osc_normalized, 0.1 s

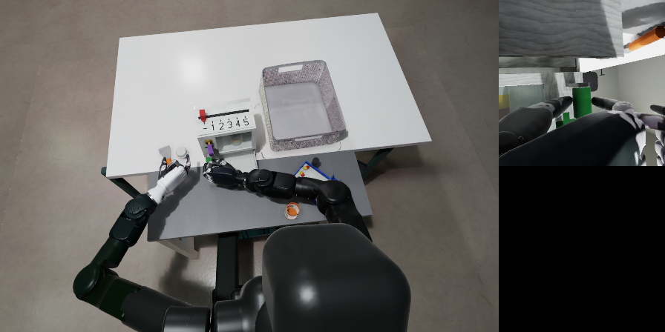R 504 186 108, 80 45 -39, -47 88 6, 22, tips -15 83 173, -17 131 182, -23 96 122, -42 99 120, -60 102 115. L 516 301 141, 98 9 -16, 9 -100 -1, 69, tips -4 82 171, -7 165 179, 4 105 117, 24 109 118, 42 111 116. Camera 63 58 1043, 40 -1 -91, -8 -100 -2

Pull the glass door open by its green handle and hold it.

[-0.054, -0.023, 0.002, 0.000, 0.000, 0.000, 1.00, 0.000, 0.000, 0.000, 0.000, 0.000, 0.000, 0.000, 0.000, 0.000, 0.000, 0.000, 0.000, 0.000, 0.000, 0.000, 0.000, 0.000, 0.000, 0.000, 0.000, 0.000, -0.58, 0.000, 0.000, 0.000, 0.000, 0.000, 0.000, 0.000, 0.000, 0.000, 0.000, 0.000, 0.000, 0.000, 0.000, 0.000]
